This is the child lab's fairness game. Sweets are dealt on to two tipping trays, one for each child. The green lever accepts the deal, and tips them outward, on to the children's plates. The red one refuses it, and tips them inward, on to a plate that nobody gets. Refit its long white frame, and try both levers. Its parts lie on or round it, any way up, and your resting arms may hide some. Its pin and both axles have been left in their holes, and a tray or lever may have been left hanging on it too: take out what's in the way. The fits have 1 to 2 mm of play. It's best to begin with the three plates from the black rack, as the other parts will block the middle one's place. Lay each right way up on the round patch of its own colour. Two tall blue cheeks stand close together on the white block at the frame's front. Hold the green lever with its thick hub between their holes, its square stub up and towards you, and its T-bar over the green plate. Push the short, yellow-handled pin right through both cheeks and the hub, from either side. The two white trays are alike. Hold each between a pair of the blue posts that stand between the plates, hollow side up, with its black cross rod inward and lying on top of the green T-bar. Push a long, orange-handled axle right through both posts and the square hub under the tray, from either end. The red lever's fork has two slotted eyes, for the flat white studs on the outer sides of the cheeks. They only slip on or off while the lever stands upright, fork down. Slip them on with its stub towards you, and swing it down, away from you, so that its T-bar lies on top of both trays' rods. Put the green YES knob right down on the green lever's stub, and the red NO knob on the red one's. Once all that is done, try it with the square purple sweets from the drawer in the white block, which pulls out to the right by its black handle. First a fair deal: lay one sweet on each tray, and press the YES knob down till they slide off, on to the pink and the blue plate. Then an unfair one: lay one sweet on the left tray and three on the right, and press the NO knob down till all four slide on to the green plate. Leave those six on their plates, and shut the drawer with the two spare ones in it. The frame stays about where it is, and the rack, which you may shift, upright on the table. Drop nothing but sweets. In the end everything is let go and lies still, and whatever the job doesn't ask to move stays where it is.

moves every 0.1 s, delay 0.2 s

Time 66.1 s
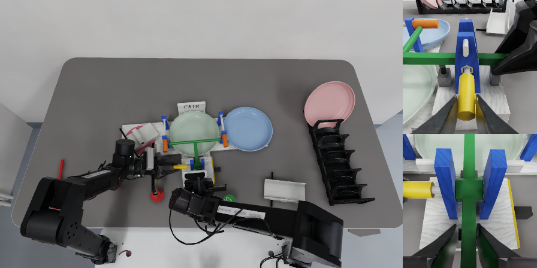C565 R498708306494570571600500508031 L482705315595531509509502400016

R501499501 L508499501
L509499501
L506499501
L502499501
hold
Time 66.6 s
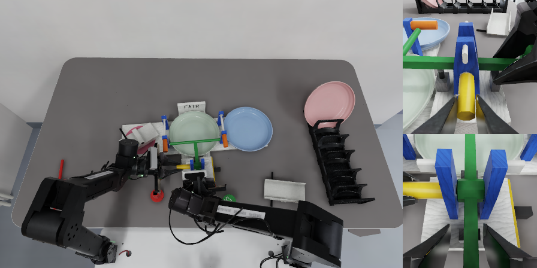C565 R498708306495570571600500508032 L485705315594532509510501400016

hold
hold
R501491492 L501499501500500499515
R502482483 L501500501500500499515
R501478478 L500499501501500500510
R502480479
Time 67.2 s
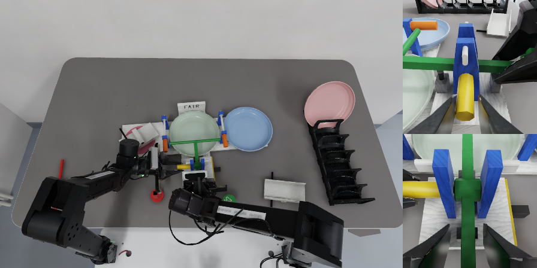C565 R498705304495570571600499507032 L486705315594532509510500400029

R503489487 L488496499
R502495494 L476493498
R501498499 L468485497
L467481495499501501500
L461484510495494510540
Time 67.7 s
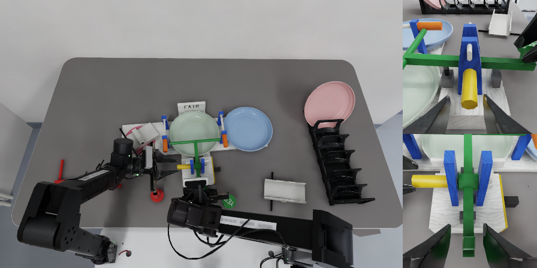C565 R499701299496570571600499507032 L478702315594532511511501401030

L455491525492486519540
L448499536489481527540
L444505539487479530522
L441508540486478530510
L440508540485478530500
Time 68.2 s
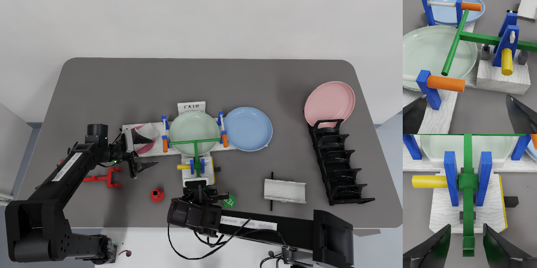C565 R499700299496570571600499507032 L457696330577558525532500405084

L448518534487481526500
L456529527488483522500
L473534513491489513500
L486530505496495506500
L495517502
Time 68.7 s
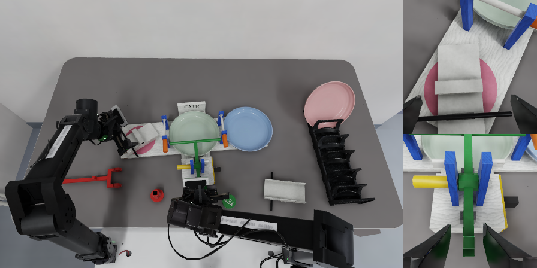C565 R499700299495570571600499507032 L436705345542586529556501417085

L497507502
L498501502
L498501501
L498501501
L498501501
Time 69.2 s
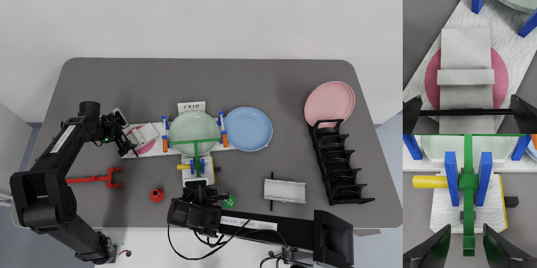C565 R499700299495570571600499507032 L436709345541586529557501418085

hold
hold
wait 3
L505510503
L510521507500499501500
L513527508
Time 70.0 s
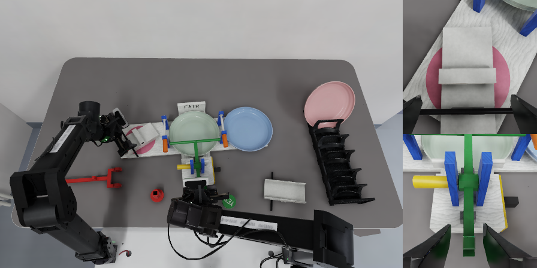C565 R499700299495570571600499507032 L435710346541586530557501418085

L512524509
L510520509
L509518508
L506510504500500500460
L503504501500500500460
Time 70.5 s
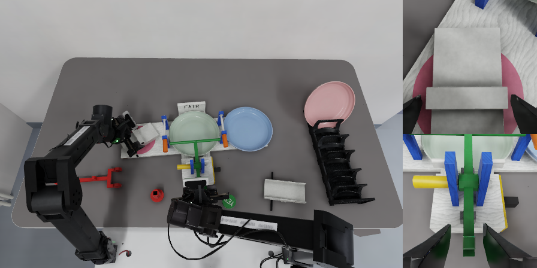C565 R499700299495570571600499507032 L440721350540587529557501418085

L501500500500500499460
L501500500500500500460
L501500500500500500460
L501500500500500500460
L501489500
